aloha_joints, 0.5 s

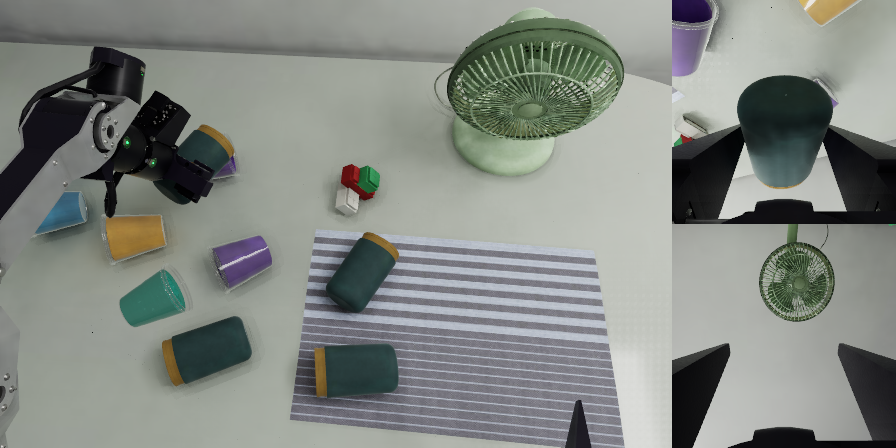R joints 3 3 1 0 1 -4, 242 -282 224, 100 3 -3, -4 100 -7, 88. L joints -2 131 116 -50 9 24, 544 246 133, 41 -17 -89, 45 89 4, 67. Camera 146 -9 744, 47 5 -88, 9 -100 0
[-0.040, 2.283, 2.020, -0.868, 0.150, 0.412, 0.76, 0.045, 0.045, 0.021, 0.004, 0.023, -0.072, 1.00]

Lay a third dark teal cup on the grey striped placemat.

[-0.342, 2.204, 1.904, -0.821, 0.147, 0.399, 0.29, 0.045, 0.045, 0.021, 0.004, 0.023, -0.072, 1.00]
